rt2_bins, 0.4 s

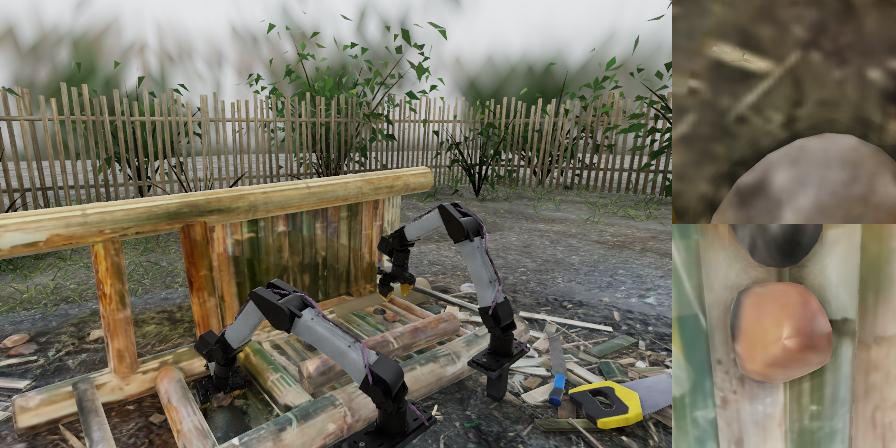R 426 -257 200, 17 -3 -99, -9 -100 1, 79. L 537 391 13, 42 -3 -91, -9 -100 0, 82. Camera -466 773 781, 75 -62 -22, -64 -77 0

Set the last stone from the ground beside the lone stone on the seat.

0 128 128 128 128 128 128 40 128 128 128 128 128 129 73
